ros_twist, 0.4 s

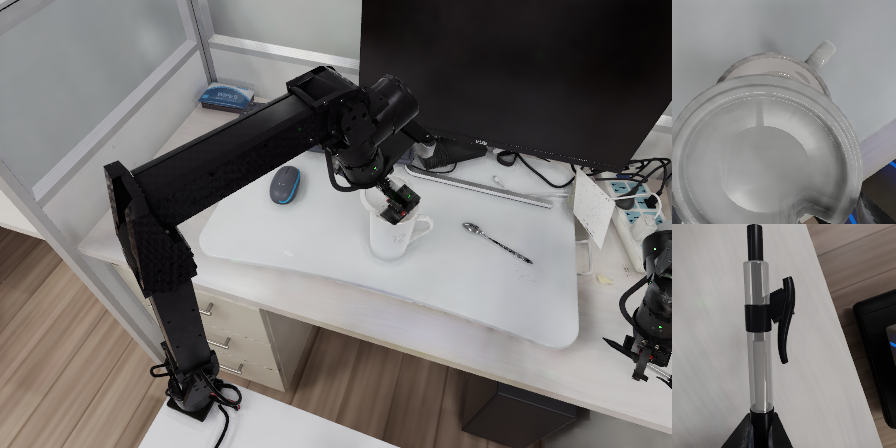R 275 -357 82, -8 -24 -97, -94 33 -1, 10. L 328 102 230, 31 -19 -93, -52 -85 -1, 87. Camera -125 8 754, 57 21 -79, 34 -94 0

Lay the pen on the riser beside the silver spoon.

right_twist: {linear: {x: 0.101, y: 0.257, z: 0.026}, angular: {x: 0.00, y: 0.00, z: 0.40}}
right_gripper: {position: 0.000}
left_twist: {linear: {x: 0.054, y: -0.027, z: -0.063}, angular: {x: 0.14, y: 0.19, z: 0.00}}
left_gripper: {position: 0.046}
